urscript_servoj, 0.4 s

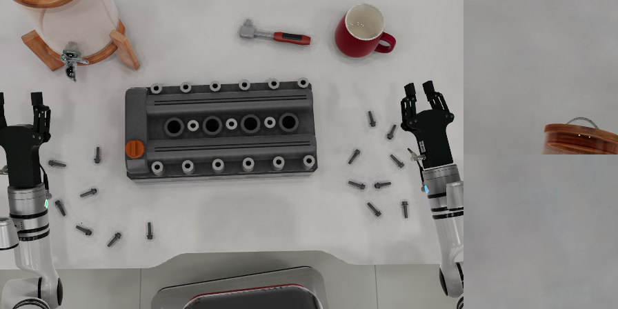R joints -7 115 -97 -39 0 -63 32, 403 -341 160, 99 9 5, 10 -97 -21, 30. L joints -11 -118 101 15 -18 89 -26, 424 321 244, 93 -7 37, -16 -96 21, 62. Camera 160 12 972, 20 -2 -98, -10 -99 0
servoj([-0.1248, 2.0029, -1.6889, -0.6775, -0.0020, -1.1071, 0.5585]) # right
rq_move(130) # right
servoj([-0.1874, -2.0539, 1.7683, 0.2671, -0.3176, 1.5465, -0.4602]) # left
rq_move(0) # left

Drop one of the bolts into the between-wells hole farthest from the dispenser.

servoj([-0.5282, 1.9908, -1.8705, -1.4675, -0.0644, -0.3843, 0.6377]) # right
rq_move(137) # right
